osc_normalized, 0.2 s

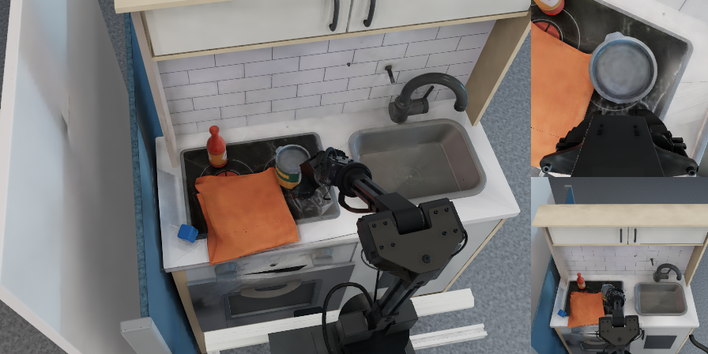R 272 18 36, 40 14 -91, 36 -93 1, 36. Camera -186 214 886, 50 -13 -86, -24 -97 0

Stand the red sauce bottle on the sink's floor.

[-0.053, 0.003, 0.183, -0.046, -0.317, -0.058, -0.49]
